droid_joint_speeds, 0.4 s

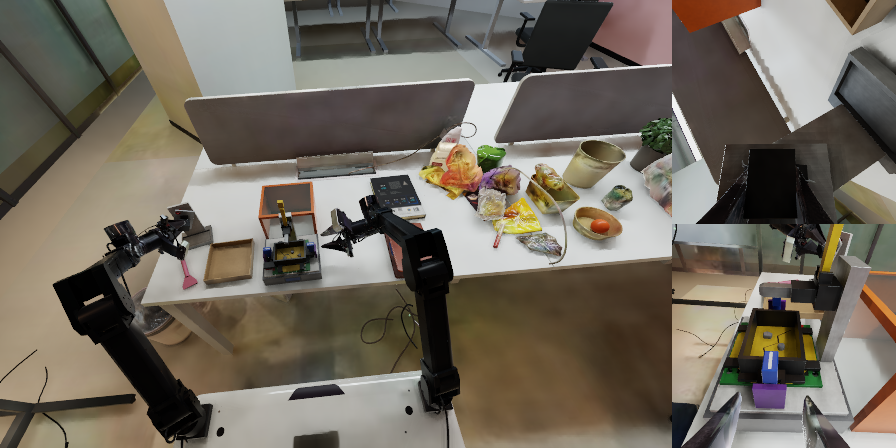R joints 11 127 96 -32 -69 -63, 442 -55 118, -2 95 -31, 100 3 1, 41. L joints 27 124 90 1 52 140, 557 434 125, 80 -47 -37, -11 49 -87, 28. Camera -89 -68 831, 64 -3 -77, -9 -100 -3

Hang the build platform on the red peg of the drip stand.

[0.00, 0.00, 0.00, 0.00, 0.00, 0.00, 0.54, -0.01, 0.09, 0.09, 0.02, -0.03, -0.02, 1.00]
